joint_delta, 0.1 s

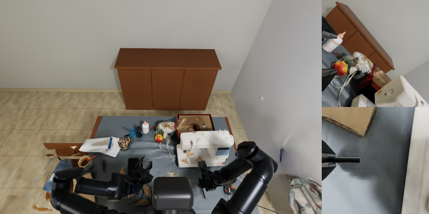R joints 55 -143 -5 -138 -140 -7 -30, 265 -244 46, 13 3 -99, 18 -98 -1, 8. L joints 92 110 50 -153 46 21 66, 361 125 238, 93 -33 -18, -37 -72 -59, 49. Camera -80 44 1269, 65 0 -76, 1 -100 1

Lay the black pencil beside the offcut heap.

R529497493515507488499492 L500500500500500500500501
